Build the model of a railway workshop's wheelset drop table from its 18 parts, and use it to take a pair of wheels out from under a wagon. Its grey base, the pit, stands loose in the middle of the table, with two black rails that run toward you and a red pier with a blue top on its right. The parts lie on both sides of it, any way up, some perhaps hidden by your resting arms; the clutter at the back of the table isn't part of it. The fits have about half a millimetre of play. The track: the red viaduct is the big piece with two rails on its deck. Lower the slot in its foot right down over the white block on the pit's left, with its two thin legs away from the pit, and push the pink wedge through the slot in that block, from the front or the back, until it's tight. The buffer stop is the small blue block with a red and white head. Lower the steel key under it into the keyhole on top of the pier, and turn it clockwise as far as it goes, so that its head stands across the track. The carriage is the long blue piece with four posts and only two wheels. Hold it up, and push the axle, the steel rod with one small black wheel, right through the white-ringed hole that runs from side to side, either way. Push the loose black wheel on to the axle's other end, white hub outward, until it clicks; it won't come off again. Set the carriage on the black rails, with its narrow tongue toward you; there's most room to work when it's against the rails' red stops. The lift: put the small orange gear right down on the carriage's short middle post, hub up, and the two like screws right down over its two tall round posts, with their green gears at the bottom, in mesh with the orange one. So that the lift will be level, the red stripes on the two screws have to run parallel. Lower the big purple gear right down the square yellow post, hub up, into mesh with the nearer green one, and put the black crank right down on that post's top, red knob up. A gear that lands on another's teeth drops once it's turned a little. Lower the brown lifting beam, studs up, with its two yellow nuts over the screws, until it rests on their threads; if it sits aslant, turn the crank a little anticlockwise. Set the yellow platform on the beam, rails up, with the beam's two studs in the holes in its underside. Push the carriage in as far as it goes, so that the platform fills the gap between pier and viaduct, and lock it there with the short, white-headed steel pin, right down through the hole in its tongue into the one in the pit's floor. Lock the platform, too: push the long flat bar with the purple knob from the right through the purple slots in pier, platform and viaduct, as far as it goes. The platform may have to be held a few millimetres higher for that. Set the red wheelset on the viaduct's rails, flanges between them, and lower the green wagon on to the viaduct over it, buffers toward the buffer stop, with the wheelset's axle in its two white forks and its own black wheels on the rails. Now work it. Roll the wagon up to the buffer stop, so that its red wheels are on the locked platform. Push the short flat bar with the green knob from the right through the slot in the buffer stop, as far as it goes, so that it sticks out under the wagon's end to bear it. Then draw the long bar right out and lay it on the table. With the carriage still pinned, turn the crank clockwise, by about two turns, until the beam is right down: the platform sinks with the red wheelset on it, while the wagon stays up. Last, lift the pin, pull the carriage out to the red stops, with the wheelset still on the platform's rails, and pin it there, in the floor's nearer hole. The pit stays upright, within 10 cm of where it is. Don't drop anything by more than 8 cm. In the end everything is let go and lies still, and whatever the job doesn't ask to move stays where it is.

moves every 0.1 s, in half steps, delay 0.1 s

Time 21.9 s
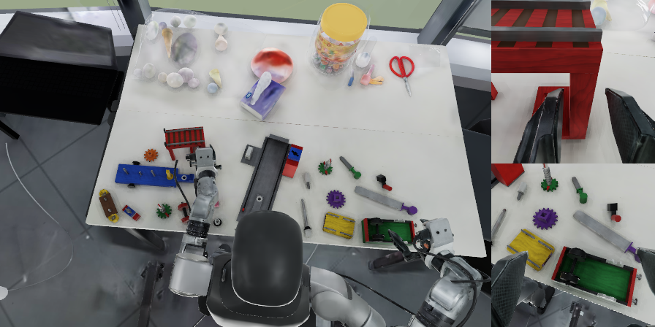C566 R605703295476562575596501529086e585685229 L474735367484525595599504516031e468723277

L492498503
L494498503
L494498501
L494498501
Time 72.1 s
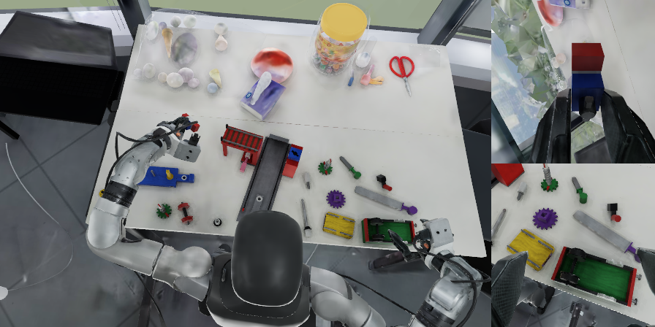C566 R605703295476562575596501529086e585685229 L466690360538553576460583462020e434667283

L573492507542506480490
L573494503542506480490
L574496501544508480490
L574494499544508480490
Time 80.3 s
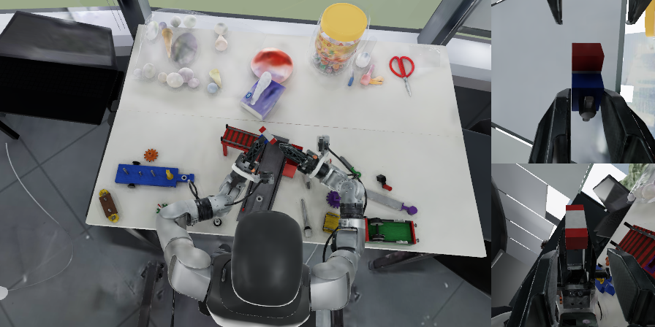C566 R527701350414480547511583555038e571709285 L517698357552447567511582557020e458705299

hold
hold
R490494505498500502500
R481490508
R482490506
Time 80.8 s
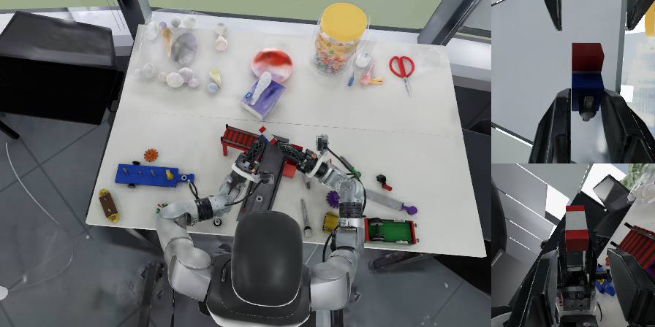C566 R526701350414480547511583555038e570709285 L517698357552447567511582557020e458705299

R486490505
R487490507
R487490507
R489494509
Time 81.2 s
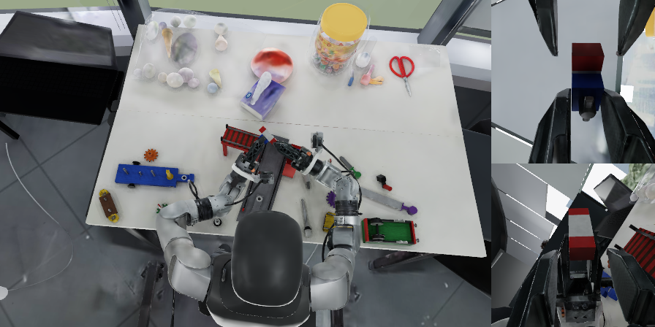C566 R523700351414480547510583555038e568709287 L517698357552447567511582557020e458705299

R493498507
R491498507
R489498507
R491498507
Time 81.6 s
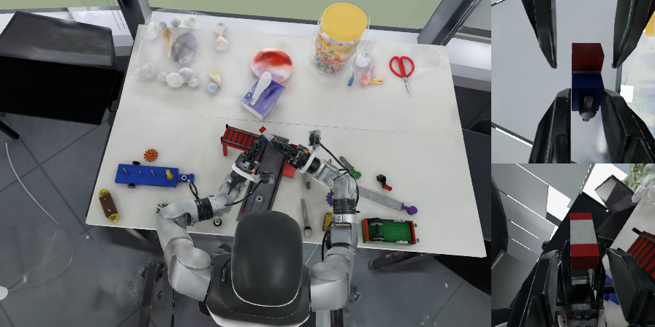C566 R521699352414479547510583555038e567709288 L517698357552447567511582557020e458705299

R496500504
hold
hold
hold
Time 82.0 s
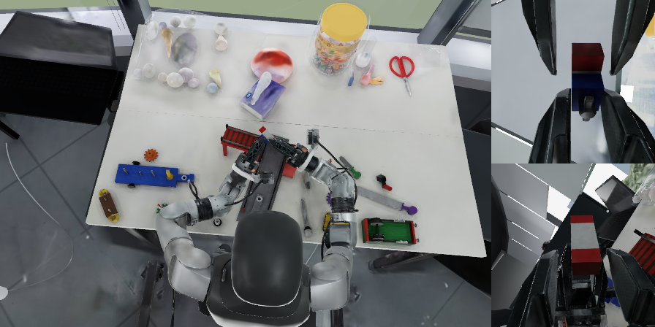C566 R520698353414479547510583555038e566709289 L517698357552447567511582557020e458705299

R500502500500502500471
R500502500500502500471
R500500498500500502484
R500502498500500502490
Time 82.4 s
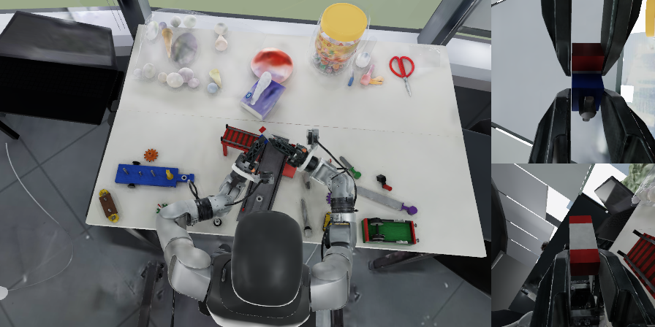C566 R520699353414479547510583555020e566709289 L517698357552446567511582557020e458705299

R500502500500500502490
R500500500500500502490
hold
hold
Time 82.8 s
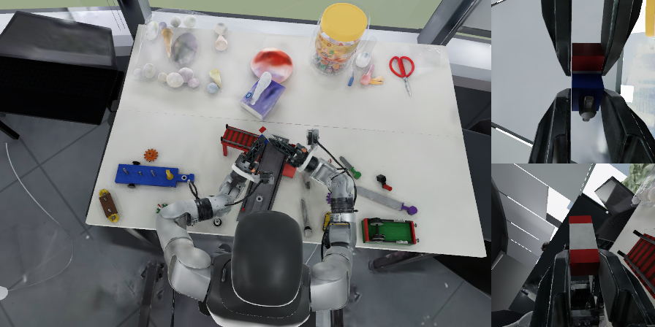C566 R520699353414479547510583555020e566709288 L517698357552446567511582557020e458705299

L502500500498500500514
L500500500498500500513
L498502496500500500509
L493506493
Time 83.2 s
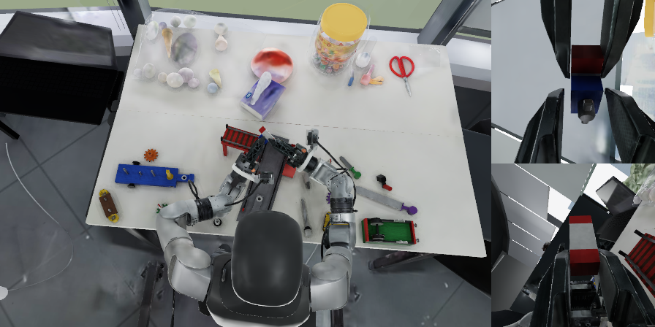C566 R520699353414478547509583555020e566709288 L517698357552447567511582556030e458705299

L486514483
L482520478
L486516481
L488514483
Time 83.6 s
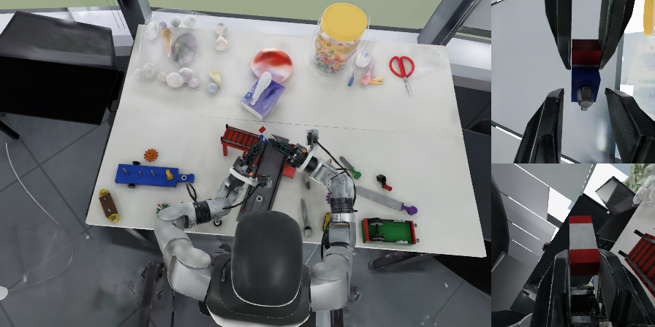C566 R520699353414479547509583555020e566709288 L515700355551446567511582557031e457706298

L488516483
L488516481
L488514483
L491514485
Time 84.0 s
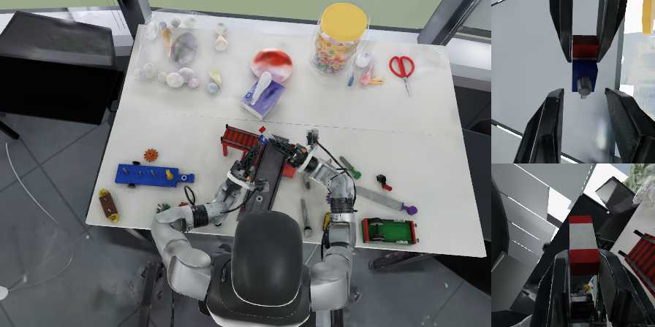C566 R520699353414479547509583555020e566709288 L513702352551446567511581557031e455707296

L491516485
L491516485
L491512487
L495508490
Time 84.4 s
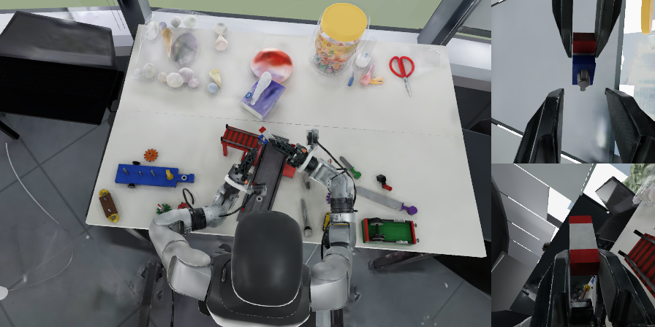C566 R520699353414479547509583555020e566709288 L512703350551446567511581557031e454708295

L497508494
L498508496
L498508496
L498510496
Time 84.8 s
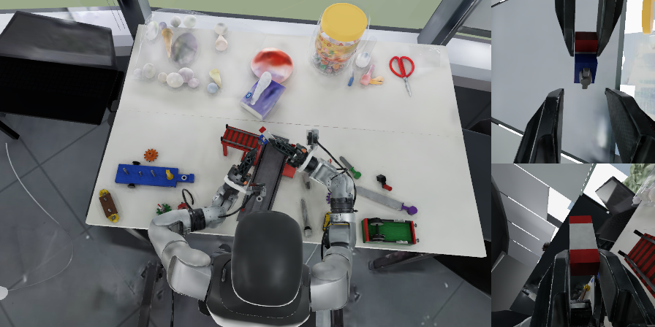C566 R520699353414479547509583555020e566709288 L512703350551446567511581557031e454708294

L498506496
hold
hold
hold
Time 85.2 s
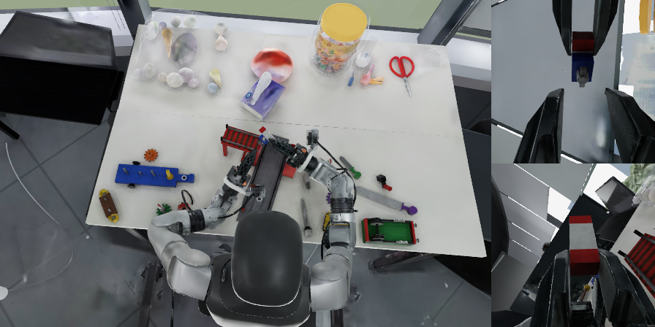C566 R520699353414479547509583555020e566709288 L511704349552446567511582557031e453708294

hold
R510488497503502492490 L500502500492502497500
R517476492509504485490 L498502500483504493500
R527462487516504476490 L494502503471506487500
R531458485520504472490 L492502505462506481500
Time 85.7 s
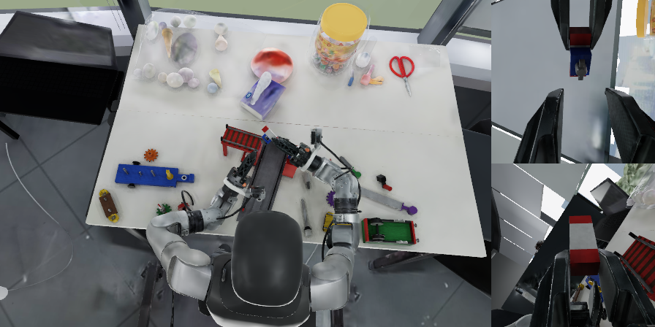C566 R523697353414483548516581557020e569708288 L511704348552449568513584552031e452707293

R533466487519506466490 L492502505458508478500
R529468487521506468490 L494502503458508478500
R527478489521506466490 L494502503458508478500
R528486493523508466490 L494500503458508478500
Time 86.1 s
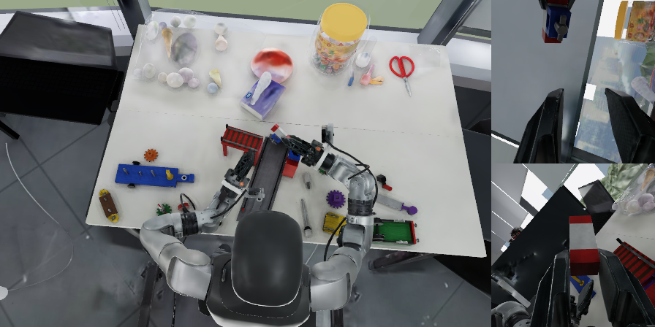C566 R529691351414494550533569565020e574704287 L510705348550461577525592531031e448706291

R528496495523508464490 L490500501458508478500
R528500497523508466490 L488502499458508478500
R528510499523510464490 L488502499458508478500
R526518500521510464490 L486500499458508478500
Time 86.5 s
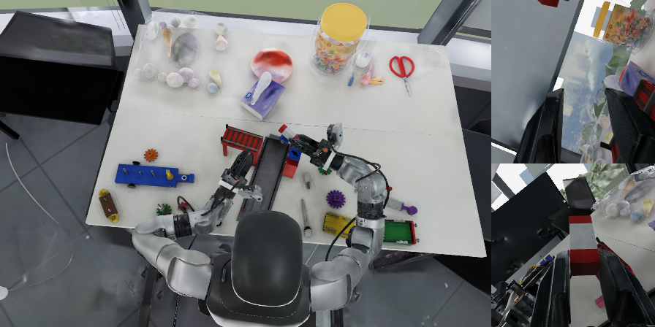C566 R534690350416506554549551571020e579700285 L508706348549475583536593507031e444704289

R526526500521508464490 L484500497458508478500
R526530502523508464490 L482500496458508476500
R524538504523510464490 L482500496460510476500
R525540506523510464490 L480500496460510476500
